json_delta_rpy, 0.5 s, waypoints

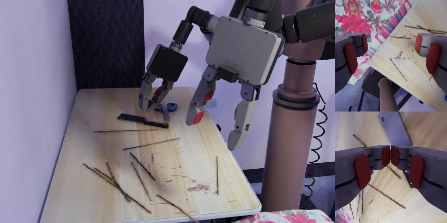R 539 -177 60, 47 12 -88, -77 -44 -47, 13. L 419 414 254, 28 1 -96, 61 -77 17, 106. Camera 632 1169 659, -13 -90 -41, -99 14 0

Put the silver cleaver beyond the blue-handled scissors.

{"right": {"position": {"x": -15.6, "y": 29.2, "z": 9.9}, "rotation": {"roll": 8.4, "pitch": -2.5, "yaw": -6.4}}, "left": {"position": {"x": 0.0, "y": 0.1, "z": 0.0}, "grip": 0.99}}
